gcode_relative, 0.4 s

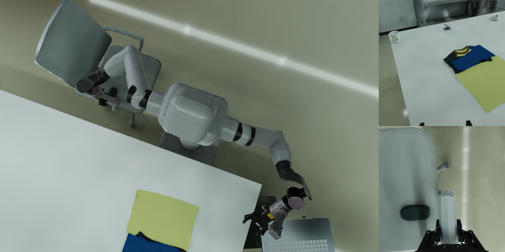R -4 -591 -78, 4 6 -100, 100 -4 3, 24. L 361 426 268, 75 -35 -56, -40 -92 3, 71. Camera 198 63 1367, -16 -6 -99, -34 94 0

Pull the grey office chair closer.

T1 G91 G1 X5.3 Y-3.5 Z0.0 A0.0 B0.0 C-0.6 S0.0
